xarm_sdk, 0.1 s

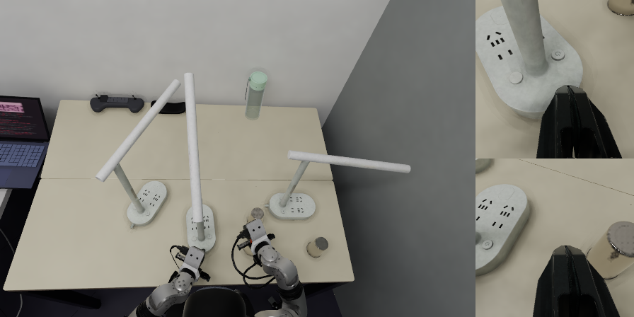R 294 -118 114, 78 35 -52, 42 -91 1, 0. L 239 22 55, 75 -41 -52, -49 -87 0, 0. Camera 4 0 1023, 52 -10 -85, -7 -99 8
right.set_servo_cartesian([293.6, -117.6, 113.8, 178.4, -58.4, 26.0])
right.set_gripper_position(0)
left.set_servo_cartesian([239.0, 21.7, 55.5, 179.9, -58.5, -28.9])
left.set_gripper_position(0)

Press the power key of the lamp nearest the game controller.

right.set_servo_cartesian([288.6, -85.9, 102.6, 179.6, -56.5, 32.5])
left.set_servo_cartesian([254.4, 60.2, 63.2, 178.8, -58.4, -21.9])
